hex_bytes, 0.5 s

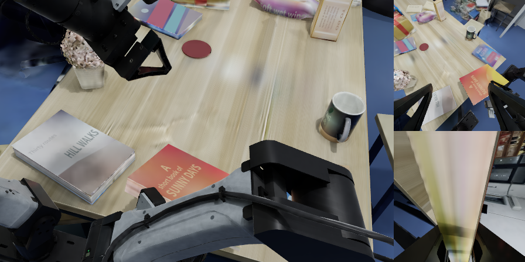R 62 561 315, 48 42 77, 22 -91 37, 30. L -51 335 456, 58 71 40, 57 0 -82, 98. Camera 696, 6 75 66, 100 -8 0

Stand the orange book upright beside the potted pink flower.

9BE8D28BB7B28D1923FFF800800800800800800003
